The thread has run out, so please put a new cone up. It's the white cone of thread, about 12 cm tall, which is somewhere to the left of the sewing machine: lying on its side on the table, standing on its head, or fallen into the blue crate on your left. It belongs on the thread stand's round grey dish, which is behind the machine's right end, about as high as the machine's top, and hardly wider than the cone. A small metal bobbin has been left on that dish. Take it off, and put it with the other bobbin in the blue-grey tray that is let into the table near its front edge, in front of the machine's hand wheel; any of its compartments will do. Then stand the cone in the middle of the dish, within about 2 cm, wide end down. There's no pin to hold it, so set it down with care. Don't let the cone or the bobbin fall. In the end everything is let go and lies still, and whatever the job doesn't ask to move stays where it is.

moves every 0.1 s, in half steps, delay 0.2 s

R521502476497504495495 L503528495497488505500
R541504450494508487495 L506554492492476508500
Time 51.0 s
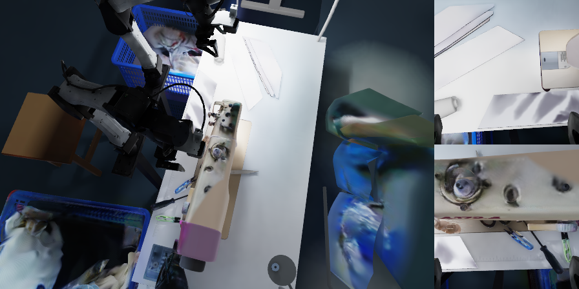C569 R479694315542590491476501403098 L503693414543589486474498403098

R575506410490516478489 L510594489485458514500
R601510382486520471491 L515610488481442513500
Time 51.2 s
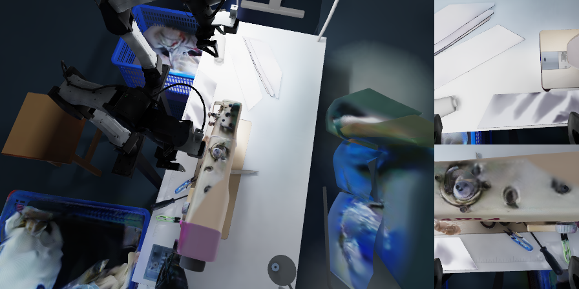C569 R480694314543590490476501403095 L503696414542590487476497403098

R622506366483520465486 L520610499478432512500
R630500360479520460490 L526600512478424510500
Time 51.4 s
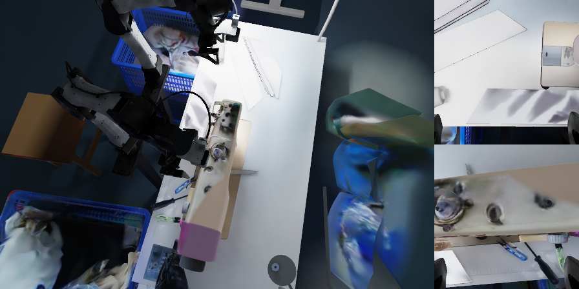C569 R485695307546588486471500404088 L502706413535593488486492401098

R633492355478522456486 L528582534478420510500
R633486353475524453491 L525574549478420512500
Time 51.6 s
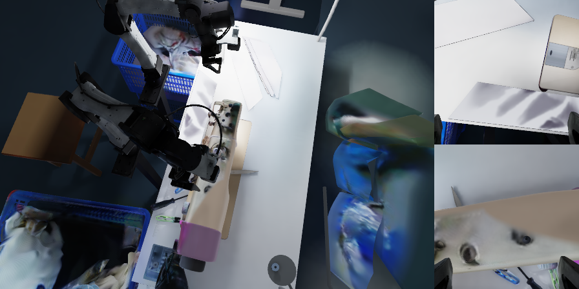C569 R493698297550584481466499406079 L501717413531595489502488401098

R632480349475526453487 L520564575477418516500
R633472347473526451491 L511556588476420519500
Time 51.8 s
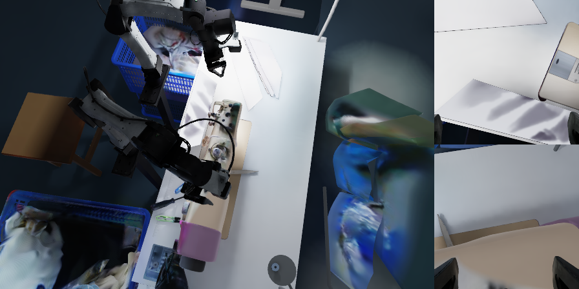C569 R502700286556579475460498408070 L502724415529595490521484404098

R626464351473526451487 L504542602474424519500
R618458359473526451492 L496534611473426522500
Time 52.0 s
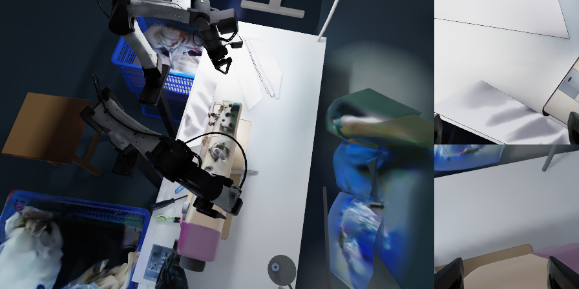C569 R512703276560573468455498411062 L503729422526596492542481411098

R598454379476524457491 L493528614473430522500
R585454393479522460495 L495518613473432522500
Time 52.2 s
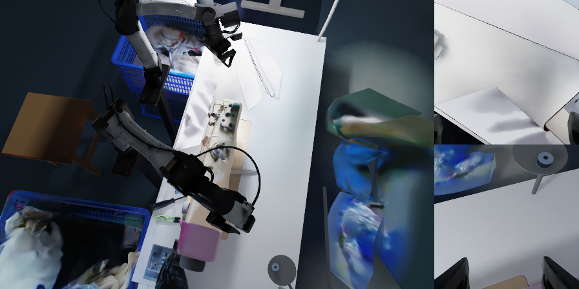C569 R521705265564566461450498414054 L503733431522597492561480424098

R564456415483518467494 L492514610473432522500
R549460429485514473500 L489516608471432522500
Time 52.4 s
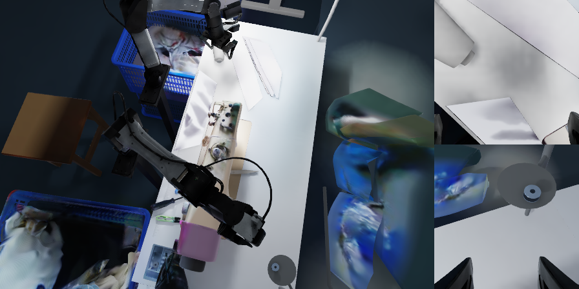C569 R529705257567559455445498416049 L503736442518598490576480439098

R529464453489510480500 L484516597471438522500
R517468469492508486500 L484514587473442524500
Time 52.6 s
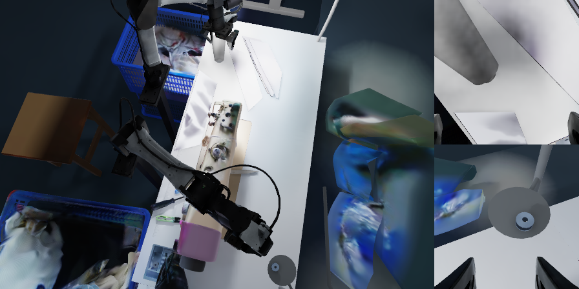C569 R534704251569554451442499418046 L503738452516598488587480455098

R507472480493506489500 L484510566475450521500
R506474484496504491500 L485508554478456518500
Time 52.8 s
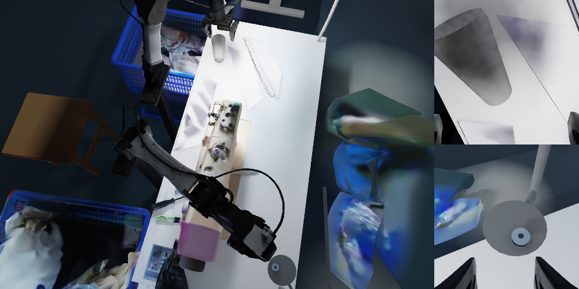C569 R536703248569551449441499419045 L503740462514598485594482472098

R506478484496504491500 L483506536479464516500
R505480486496504491500 L484502525481470515500
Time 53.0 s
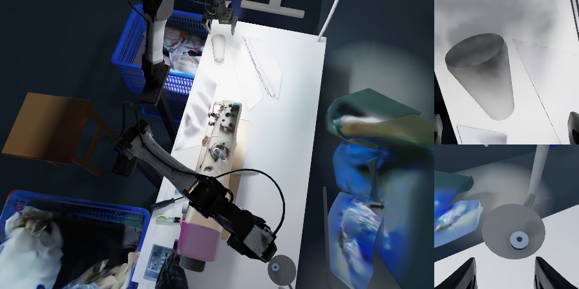C569 R536703248569550448440500420045 L503741469512598483598485485098

R505484486496504493500 L486500508485482512500
R504492491 L486498495488488509500
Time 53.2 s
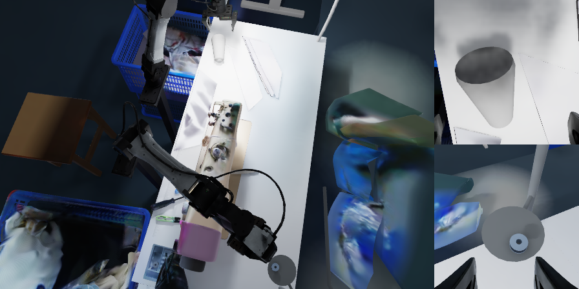C569 R537702248570548447440500420045 L503742474511598481599487494098

R503498495 L486496487489494507500
L489496489491494506500
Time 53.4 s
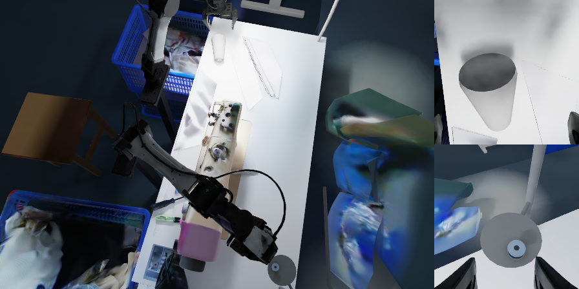C569 R537700247570546446439500421045 L503742475510597480599489498098

L489496490491496504500
L489496490491496504500
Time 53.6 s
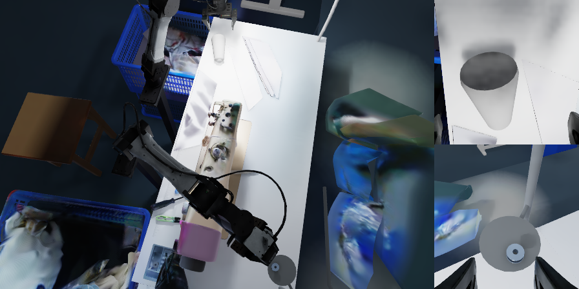C569 R537700246570546446439500421045 L502742475510597479599490499098

L492498492493496504500
L495500495495498503500
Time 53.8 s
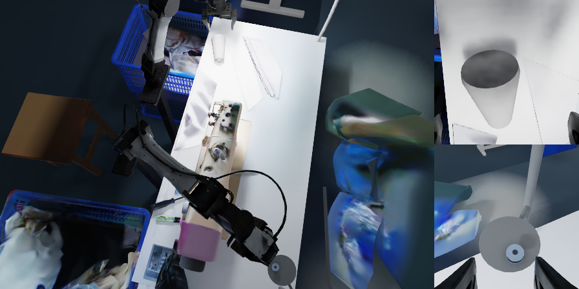C569 R537700246570545445439500421045 L502742475509597478600490499098

L497502497
hold
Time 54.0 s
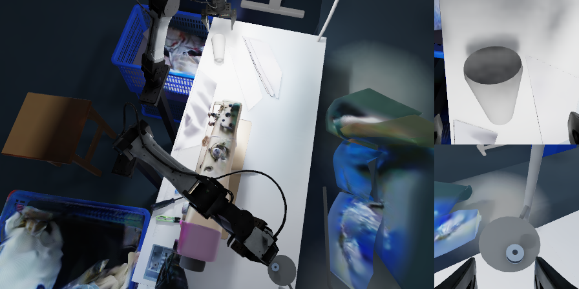C569 R537700246570545445439500421045 L501742474509597477600491500098

hold
hold
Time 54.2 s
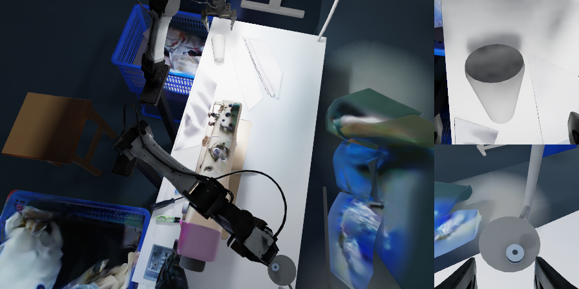C569 R537700246570545445439500421045 L501742474508597476600492501098

hold
R503520489 L497524495502498499500
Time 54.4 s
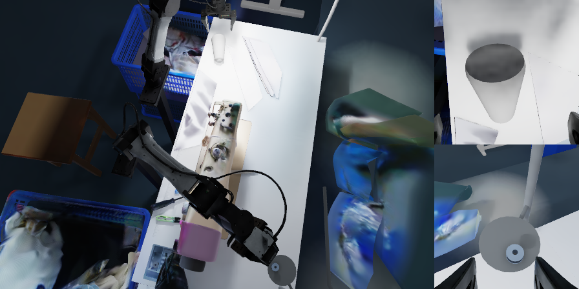C569 R537700246570545445439500421045 L501742474508597475600492501098

R507538480 L491548488504496499500
R513552470 L490570480504494499500
R518558466 L497568482505496497500
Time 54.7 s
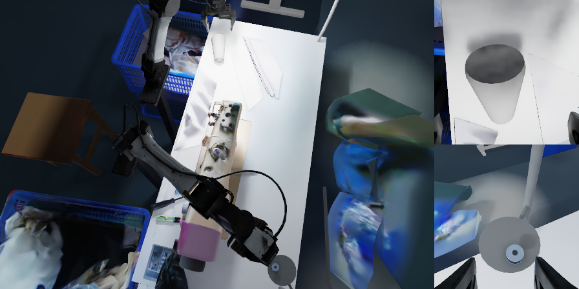C569 R537700245570545445438500421045 L500744473507597475600493501098

R522550473 L513552493512498491500
R523534479 L520542499513500488500
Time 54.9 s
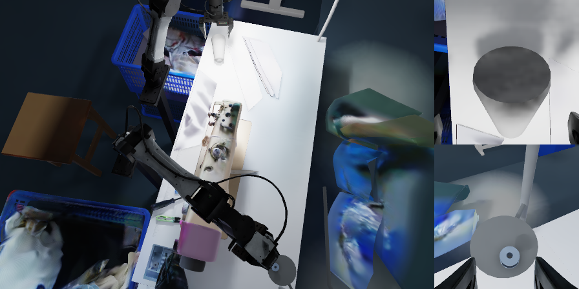C569 R538705243570546445438500422045 L497752470504596472600497504098

R525508485497496497500 L522538496511500489500
R524498488497496497500 L521534494510502491500
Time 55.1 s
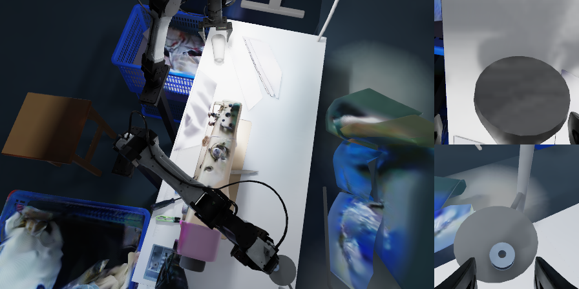C569 R539711240568548445437500422045 L497757470505596472600496505098

R516500492 L517522495508502492500
R510498497 L514512496507502494500
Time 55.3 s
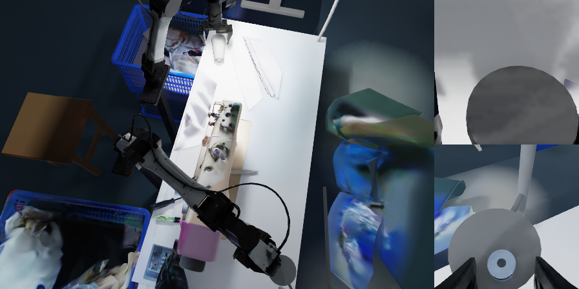C569 R541712239569547445437501422045 L498760469506596474600495505098

R505498503 L509506496505502497500
R505498503 L507504494
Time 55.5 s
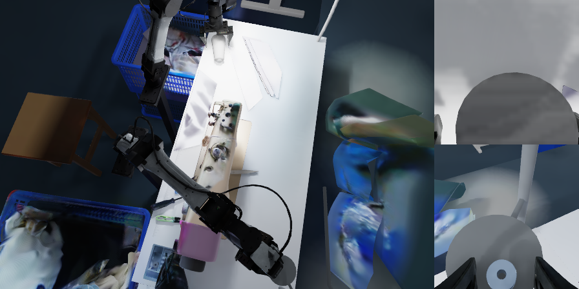C569 R542712238569546444437501422045 L499761469508597475600493505098

R505500503 L504502493
R505500503 L502502491
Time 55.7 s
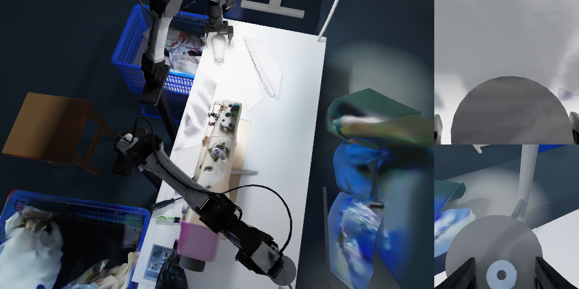C569 R542712238569546444437501422045 L499762470509597476600493506098

R503500503 L502502493
R503498503
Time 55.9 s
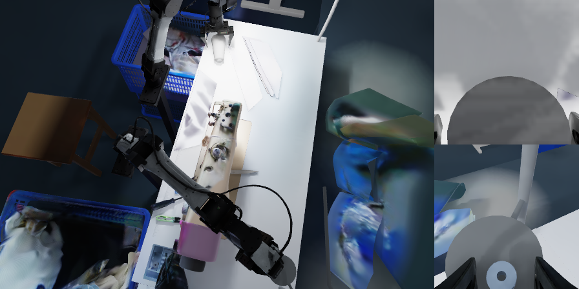C569 R542712238569546444437501422045 L500762469509597476600492505098

L501496502
L501494502
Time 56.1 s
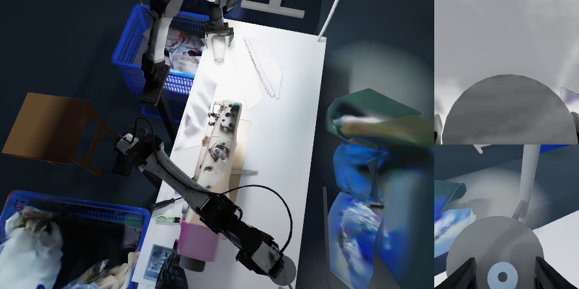C569 R543712238570546445438500422045 L500763469508597476600493505098

R498504501 L499494502
R498504501 L501494502
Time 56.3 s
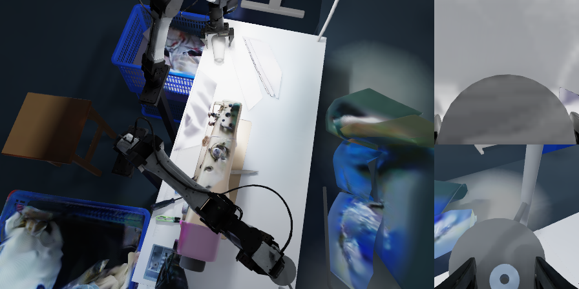C569 R543711238570545445438500421045 L500763469508597476600492504098

R498504501 L500496500
R498504501
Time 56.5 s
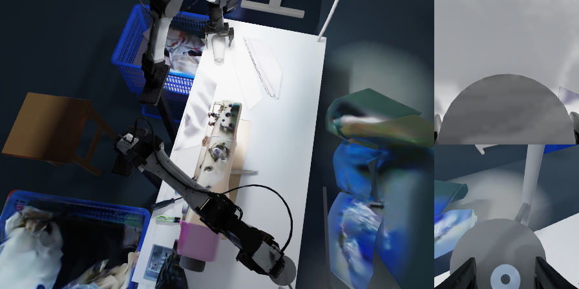C569 R543711238570546445438500421045 L500762469509597477600492504098

hold
hold
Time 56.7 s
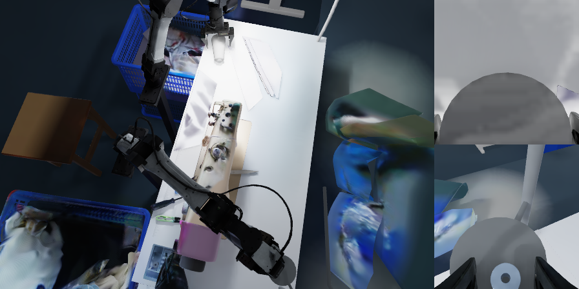C569 R543712238570546445438500421045 L500762469509597477600492504098

hold
R498502501500500500467 L498500501500500500460
R498502501500500500467 L498500501500500500460
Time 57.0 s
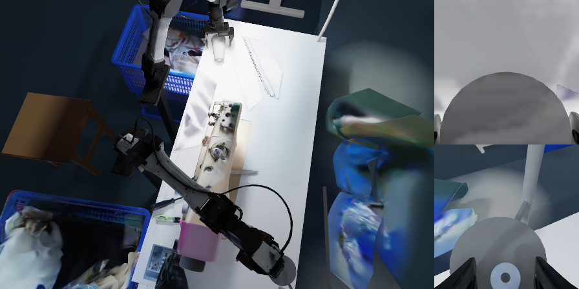C569 R543712238570546446438500421045 L500762469509597477600492504098

R498502501500500500484 L500500500500500500461
R500502500500500500494 L500500500500500500477
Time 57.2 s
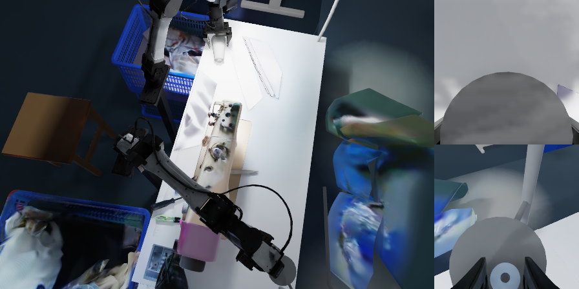C569 R543712238570546445438500421024 L500762469509597477600492504072

R500502500500500500494 L500500500500500500477
R500502500500500500494 L500500500500500500477
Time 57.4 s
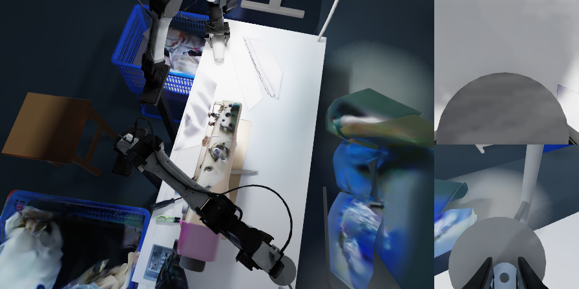C569 R543712238570546445438500421019 L500762469509597477600492504063

R500502500500500500504
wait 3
R486474508 L499468498
R474446517 L499438496
R427424530501500504500 L505396465497504495490
R382402540503500505500 L514362434493506489490
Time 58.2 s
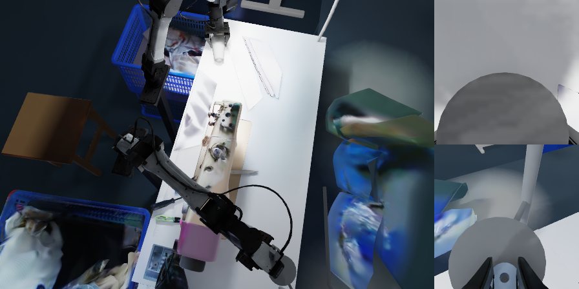C569 R543712238570546445438500421019 L499761468508597477600492504063

R341404540503500505500 L517358392487510483490
R324412532501500502500 L515368360479510483490
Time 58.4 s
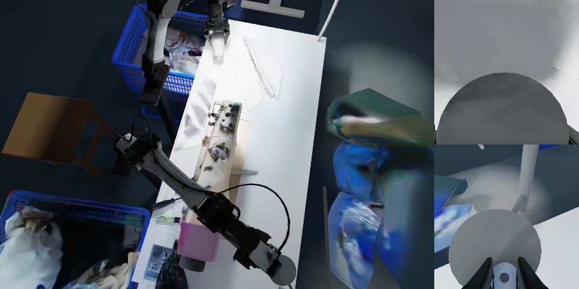C569 R538711240569550447438500421019 L500754467509597478600491503063

R322440533501498504500 L513384346473510482490
R329466535504494507500 L512392344469508485490
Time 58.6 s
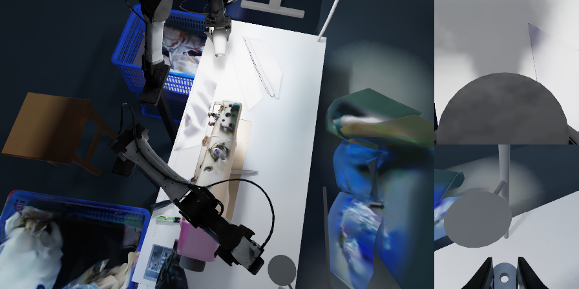C569 R525705242567552446437501422019 L502743460514597478599486499063

R337480539506492509500 L513394346469506485490
R340480543508490508500 L518390348471506483490
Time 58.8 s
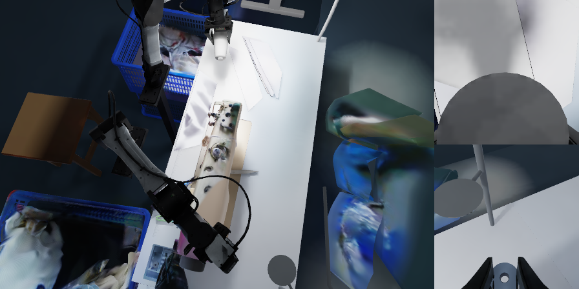C569 R509701242565553445435500424019 L503734448517595474598481495063

R341484546508490508500 L521382352472506481490
R341488548506488509500 L523378351472504479490
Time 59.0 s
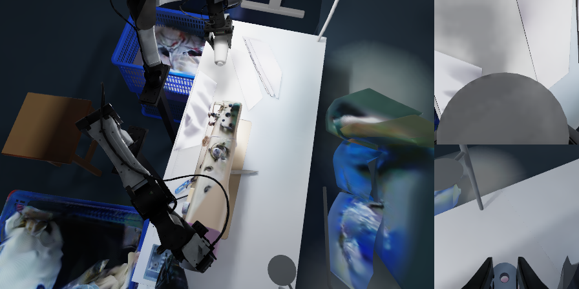C569 R494702243563556446435501424019 L504727436519593468597478492063

R348516551509486510500 L523380351472504479490
R354540549511486511500 L523382351470504481490
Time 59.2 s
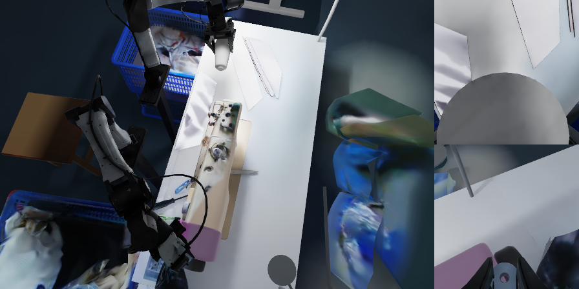C569 R480701244561558447434501425019 L505719424522590464595472489063

R382582546511484511500 L524388349468508482490
R405608540511484511500 L527390346466510482490
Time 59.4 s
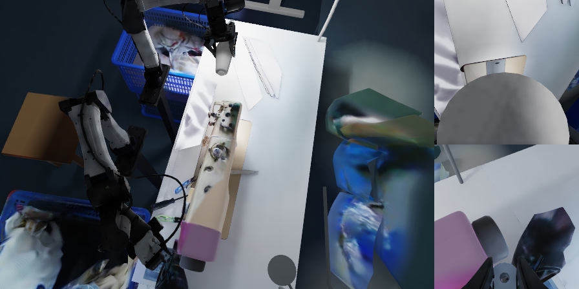C569 R465702245559561447433500426019 L506710412525588459593467487063

R444632531508482508500 L530402339461514486490
R471634516502484506500 L536408333459518486490
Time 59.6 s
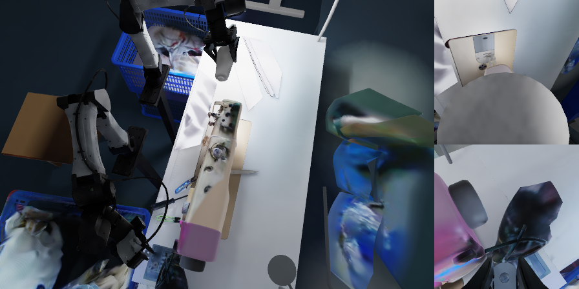C569 R453711247556566450433502426019 L507703400527584453592463485063

R498628499495486503500 L544426329454524489490
R510622483492490502500 L548438322450530491490
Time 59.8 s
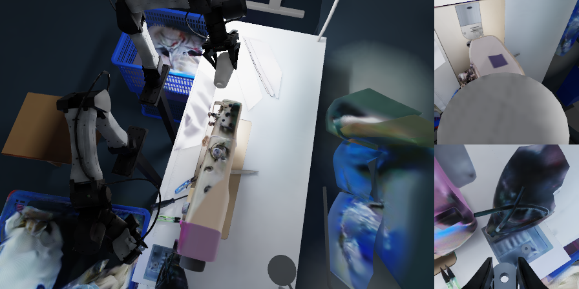C569 R447724251555571456434504425019 L507696388527580446589458483063

R514598476490492501500 L547446318446538492490
R515576471485494500500 L545446312442544491490
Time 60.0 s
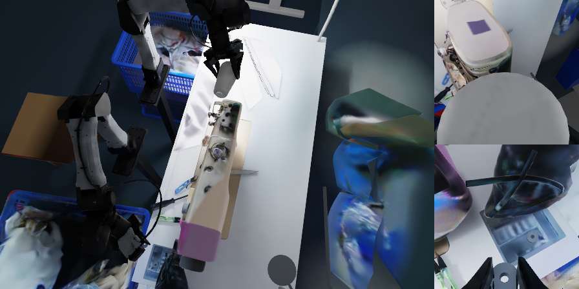C569 R446738252555573460436506423019 L509692375524575438588456480063

R513550472485496500500 L543450317440546491490
R514536476487498499500 L537456327438548492490
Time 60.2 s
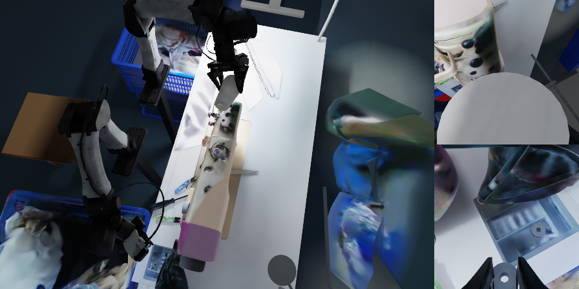C569 R446748252555574461437506423019 L511691361517569429586455477063

R513512480490498501500 L530458349442544491490
R511500487492498500500 L527456369446542490490
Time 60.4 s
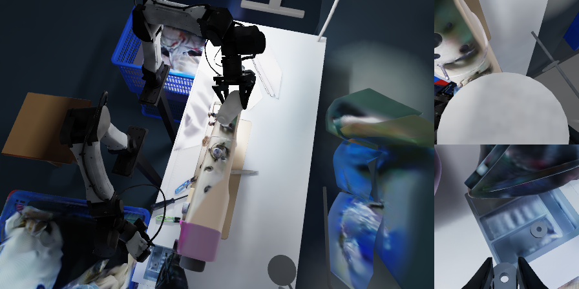C569 R446754251555573460437505422019 L513691348508560421584453473063

R508492492494498502500 L520450395454536489490
R505494497 L515448417458530488490
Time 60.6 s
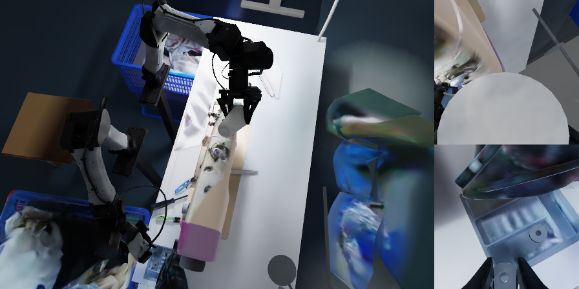C569 R447755250555573459437504422019 L515692337500552415582451470063

R506496498 L508452446466522490490
R506496498 L504458468475516490490
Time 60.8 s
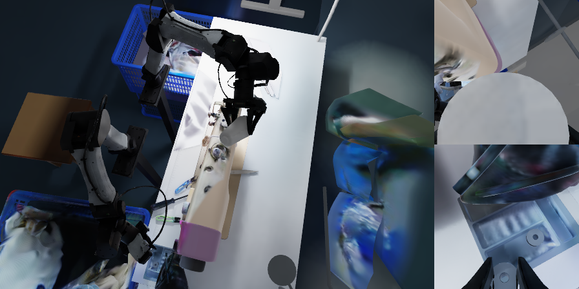C569 R447755249555572458438502422019 L517692330494545411580449469063

R504498499 L505464478479512491490
R502496499 L506468482483512490490
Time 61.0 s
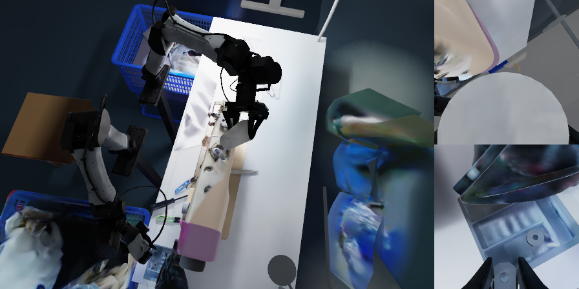C569 R447755249555572458438502422019 L517690327492541409579447469063

R501496498 L506472482483510492490
R501496498 L506472484485510491490
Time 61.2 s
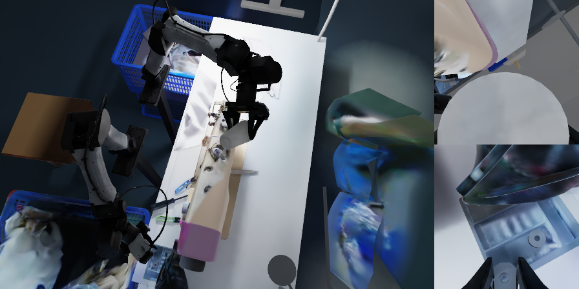C569 R447755249555572458438502422019 L517690327491540409578446469063

R501496498 L505480486488508495490
R499496498 L502486491491506496490
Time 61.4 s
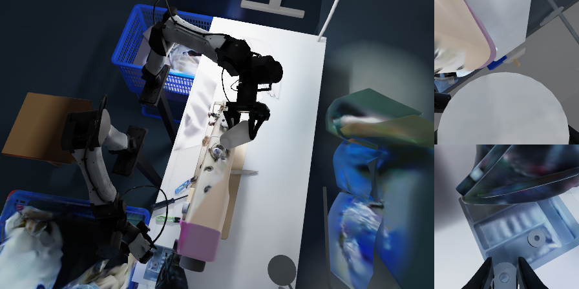C569 R447755249555572458438502422019 L518688326491538408577444469063

R499496498 L500492494495504497490
hold
